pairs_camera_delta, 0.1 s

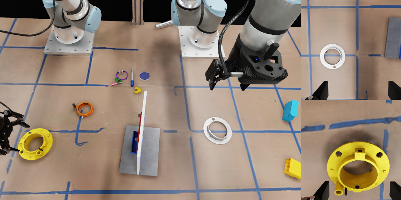R -474 146 724, 29 50 81, 8 -86 50, 88. L 220 -34 563, -6 55 83, -100 -1 -6, 88. Camera 814, 6 -49 -87

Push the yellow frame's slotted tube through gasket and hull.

R: position x=-3 y=-2 z=+3 rotation rx=+0.6 ry=+0.0 rz=+1.3
